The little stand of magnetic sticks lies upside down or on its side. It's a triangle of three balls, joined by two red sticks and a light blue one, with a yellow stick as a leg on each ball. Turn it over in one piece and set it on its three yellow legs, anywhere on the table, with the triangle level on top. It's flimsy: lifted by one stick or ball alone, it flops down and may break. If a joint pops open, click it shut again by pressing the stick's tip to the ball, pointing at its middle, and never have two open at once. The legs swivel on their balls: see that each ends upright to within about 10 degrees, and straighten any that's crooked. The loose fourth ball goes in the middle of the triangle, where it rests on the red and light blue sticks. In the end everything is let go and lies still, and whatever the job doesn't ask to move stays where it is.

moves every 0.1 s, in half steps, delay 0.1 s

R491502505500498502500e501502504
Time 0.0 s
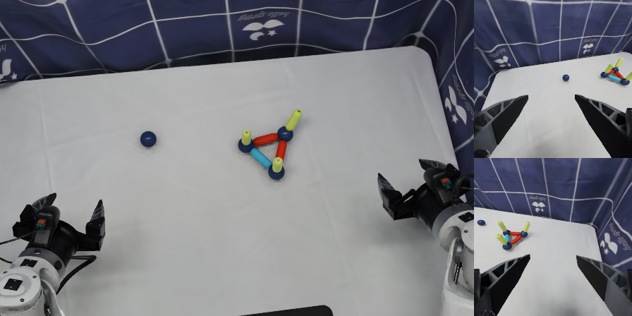C570 R577771344469558575592500538079e584757224 L430768327513557581599501484080e457759211

R469510517500490510500e507504517
R438516535501482520500e516508537
R416522547500476528500e524512554
R401524553499470532500e530510569
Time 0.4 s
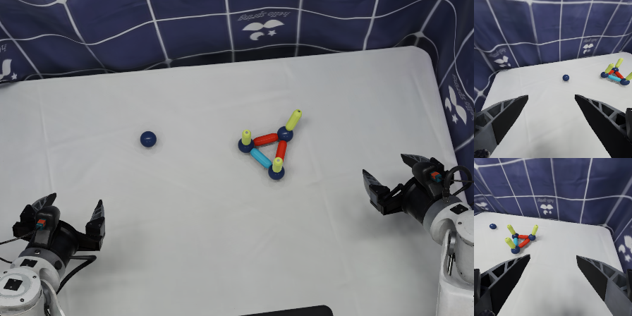C570 R567774349456554571588511546079e585758228 L430768327513557581599501484080e457759211

R396526555497468534500e534508582
R401526553493470531500e537502589
R415528551491474529500e538494593
R435530551490480527500e538486591
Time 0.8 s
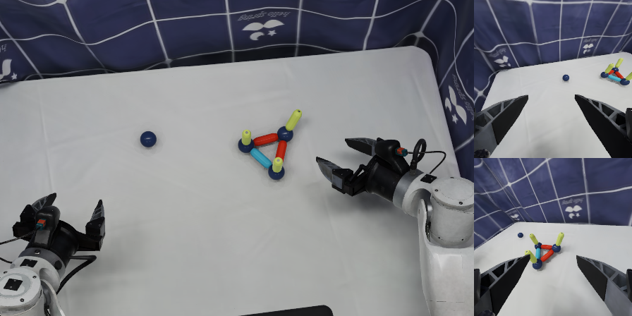C570 R545780358429542556570534563079e592759243 L430768327513557581599501484080e457759211

R462534551487486520500e537480587
R486534550488492514500e534476580
R508530550488498510500e530474569
R523528544491502505500e526474555
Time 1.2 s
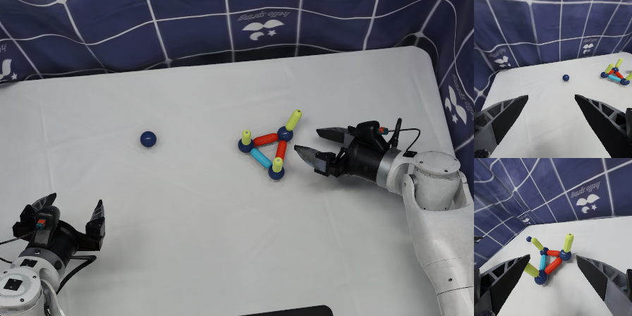C570 R536788366418534545557551565079e598756259 L430768327513557581599501484080e457759211

R526520539494504501500e520478540
R520510525e512486524
R510500514e506494511
R503498505
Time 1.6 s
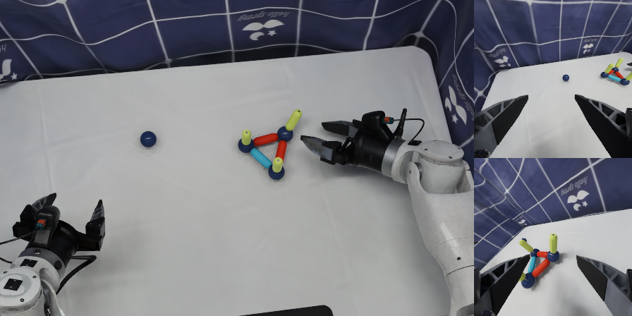C570 R540792372418535545557555561079e601752267 L430768327513557581599501484080e457759211

hold
hold
hold
R484506512500502500460
R466512521500502500460
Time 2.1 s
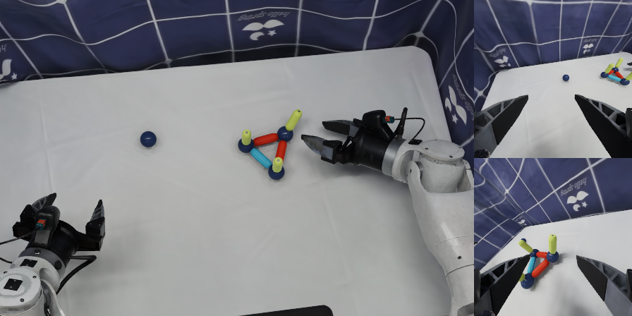C570 R540792372418535545557554561072e601752267 L430768327513557581599501484080e457759211

R450514523502500502469
R449512526502498500488
R454512525
R457508526
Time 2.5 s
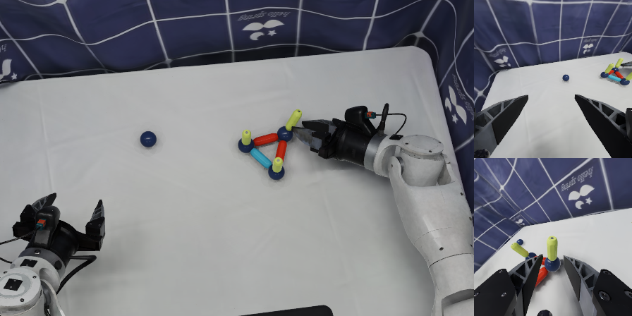C570 R532796376418536545558554561035e596754272 L430768327513557581599501484080e457759211

R473504516502500502477
R489500506500500502477
R498500502500500500487
R498498500500500500494
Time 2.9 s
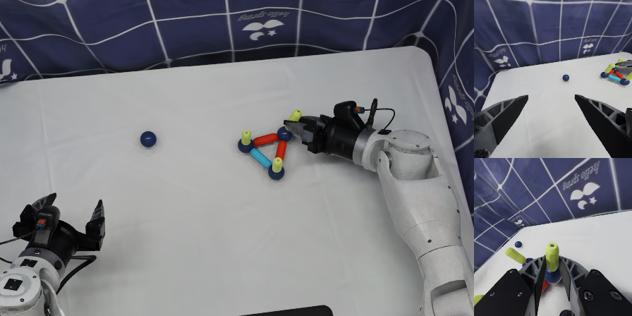C570 R528797379418535545557554562018e593755275 L430768327513557581599501484080e457759211

R498498500500500500494
R498500500500500500494
R496498497507500495504
R496496497514500488500
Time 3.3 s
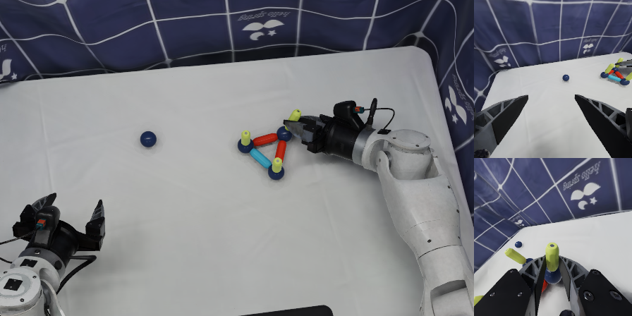C570 R527797379418535546558553562017e593755274 L430768327513557581599501484080e457759211

R495494493521500481500
R496496489526500476500
R494496485526500474500
R494498485526500474500
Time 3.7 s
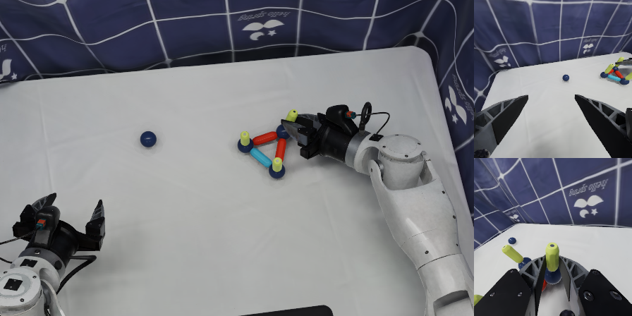C570 R526795379424539553565533569017e594755270 L430768327513557581599501484080e457759211

R494496487526498476500
R494496487526498474500
R494494487528498474500
R492494487528498476500
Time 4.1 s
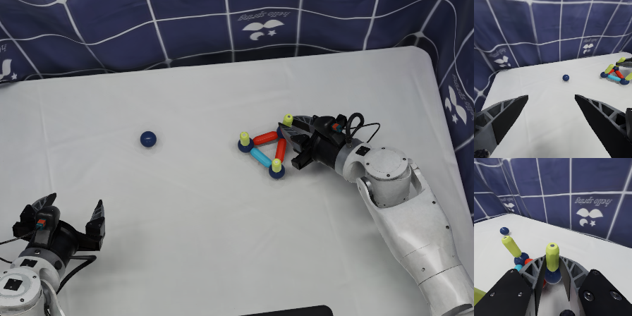C570 R525794377432541561568506573017e597755266 L430768327513557581599501484080e457759211

R494492487526500474500
R492488485526500474500
R488482484528498474500
R489480482528498474500
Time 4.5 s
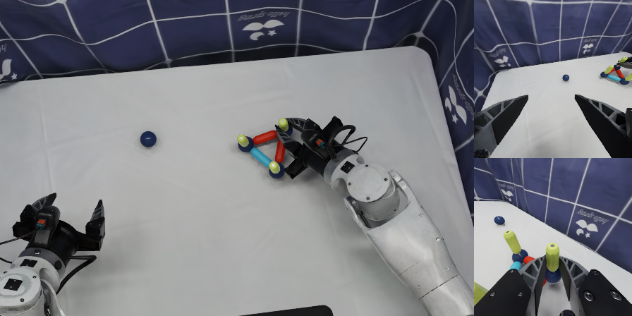C570 R524791376440540569567478571017e599755262 L430768327513557581599501484080e457759211

R487478482526498476500
R487480482526500476500
R487484482526500474500
R485486479526498474500
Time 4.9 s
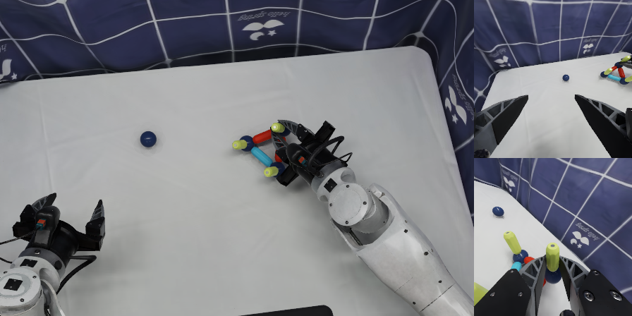C570 R521786372448535578559449562017e601754260 L430768327513557581599501484080e457759211

R485488479526498474500
R485488479526500474500
R483490479528500476500
R481492479528498476500
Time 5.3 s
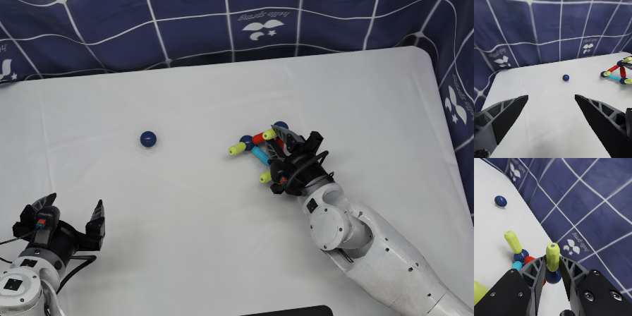C570 R518783369453528583548429551017e602754259 L430768327513557581599501484080e457759211

R481496477526500474500
R481496479526500474500
R477496478526500476500
R481496481526500476500
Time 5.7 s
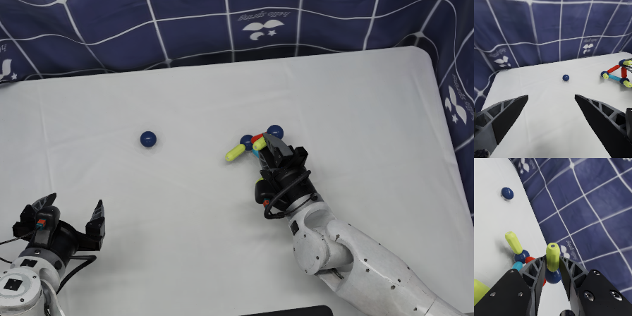C570 R514782365457519588532412535017e601754259 L430768327513557581599501484080e457759211

R479498480526498476500
R480500483528500474500
R480502483528500474500
R479504480528500476500
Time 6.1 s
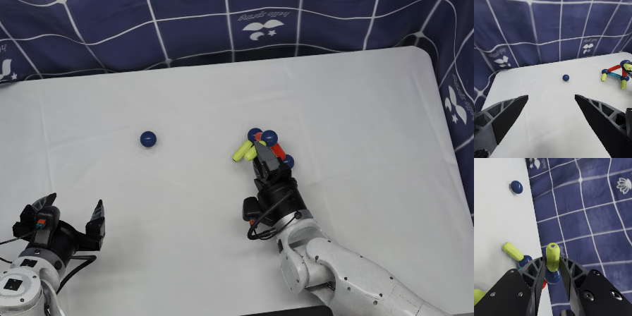C570 R510782360460508591512402514017e598756259 L430768327513557581599501484080e457759211

R480504483528500476500
R480508483526500476500
R484506487522500479500
R487506490519500485500
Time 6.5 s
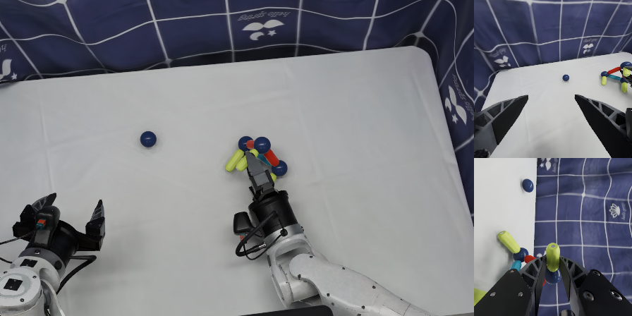C570 R507784357461499592496400497017e595757260 L430768327513557581599501484080e457759211

R493500495511500492523
R496500499502500498523
R498498502500500500514
hold
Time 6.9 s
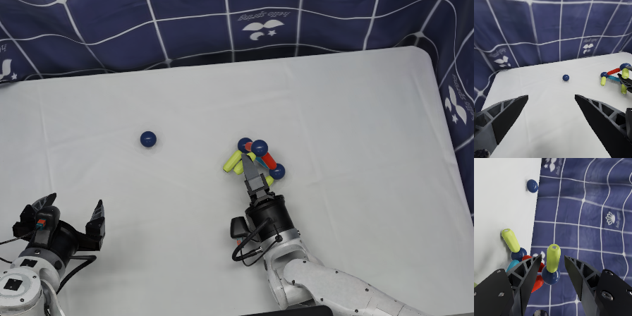C570 R506784356460495592491401491039e594758261 L430768327513557581599501484080e457759211

hold
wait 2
R510500475
R522502451
R531506444487500508500
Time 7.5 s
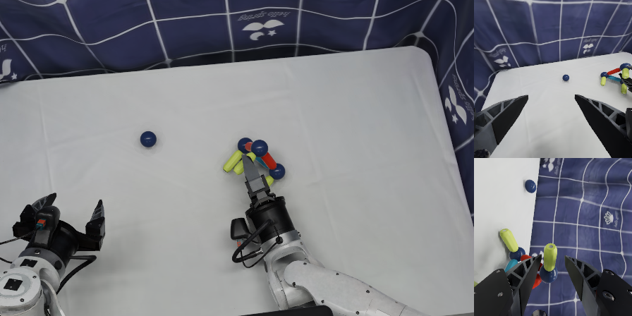C570 R507783353461494592492401490039e595757259 L430768327513557581599501484080e457759211

R534504451475504514500
R528496474473506518500e527486458
R520496489471504520500e517490466
R519492497468506521500
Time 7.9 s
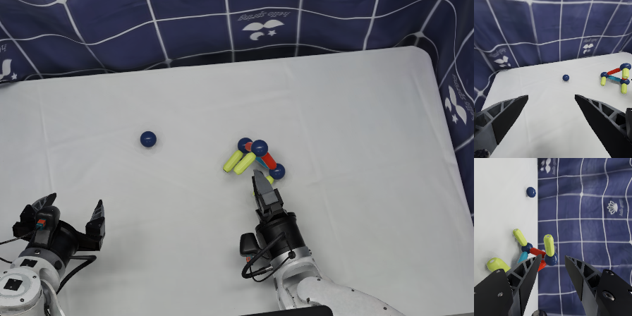C570 R512783347464507593505401509039e601755252 L430768327513557581599501484080e457759211

R517492497470506522500
R516490499470506522500
R517490497470504522500
R516486499470506522500
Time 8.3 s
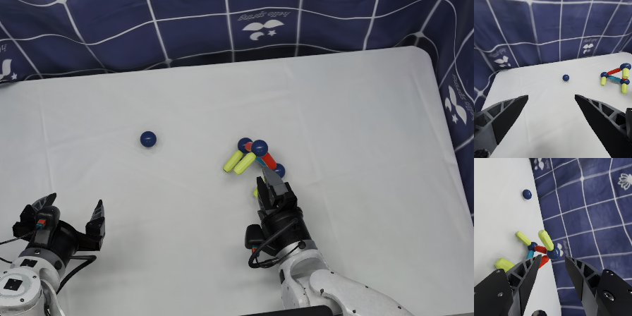C570 R515781346465520592520406528039e603753249 L430768327513557581599501484080e457759211

R516490499470506522500
R514490500472506522500
R514494500471506520500
R514498500471506520500
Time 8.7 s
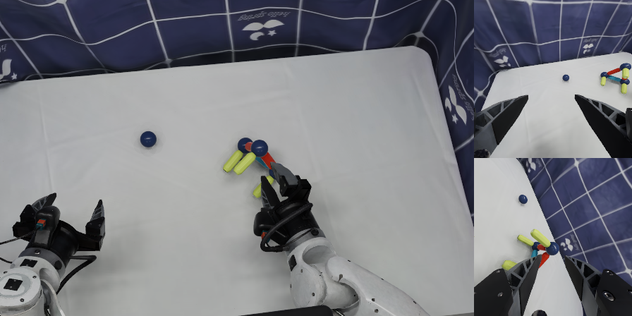C570 R518779347465534587536419547039e605752247 L430768327513557581599501484080e457759211

R514500504470506522500
R511510506470506522500
R509512507472506522500e482512485
R509520507470506522500e478514486
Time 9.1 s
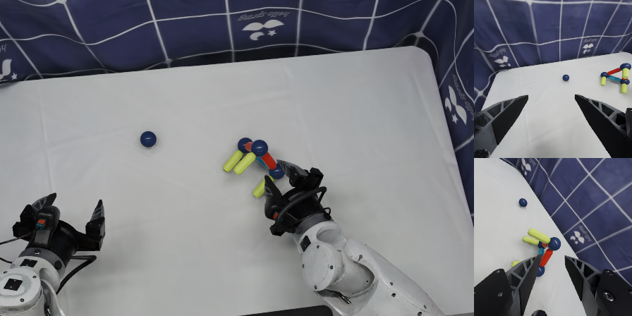C570 R520780347461547579549437561039e604752246 L430768327513557581599501484080e457759211

R507524507470508524500
R506528511470508522500
R506528511473506520500
R504516511484504512500
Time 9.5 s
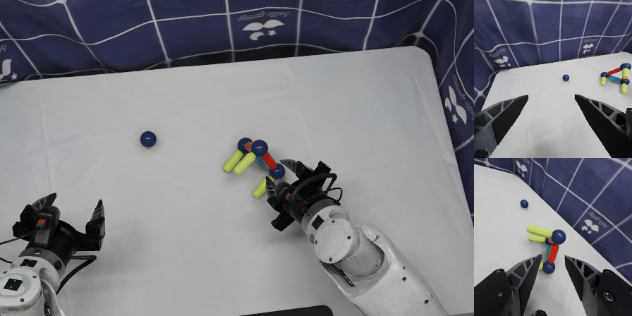C570 R521785349456557569560461570039e600755245 L430768327513557581599501484080e457759211

R505514509486504510500
R503516507484504512500
R507514509486504510500
R503510509489502508500
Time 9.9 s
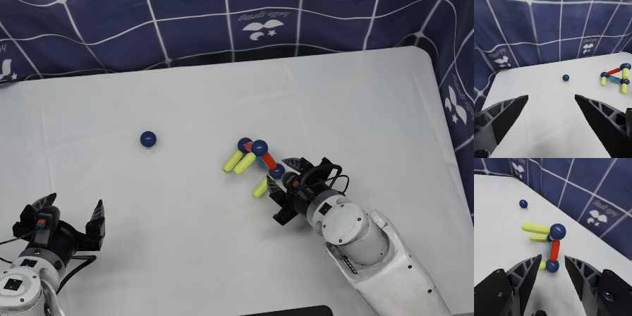C570 R521789350452561563565476572039e598756247 L430768327513557581599501484080e457759211

R503508507493502505500
R503506507493502505500
R503510505491502507500
R505510507491504507500
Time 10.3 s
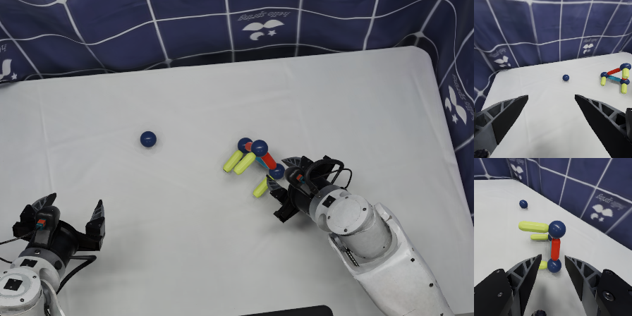C570 R522790351450563560566482573039e597757247 L430768327513557581599501484080e457759211

R503508505491504507500
R502504502
hold
hold
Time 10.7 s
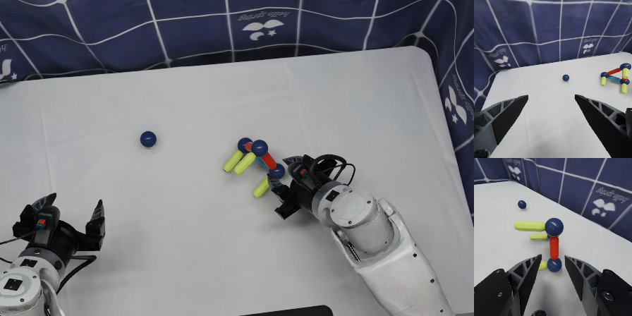C570 R522791351449564558568488573039e595758249 L430768327513557581599501484080e457759211

hold
R489518517500496500500
R479536533500492500500
R474538538
R476528535
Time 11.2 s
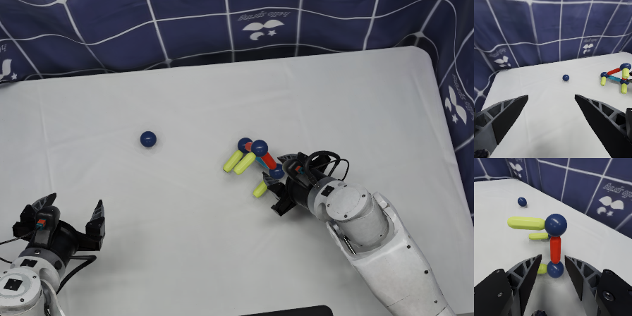C570 R519798356447564556565488575039e594759253 L430768327513557581599501484080e457759211

R476520527
R483512520
R487510516
R488512514
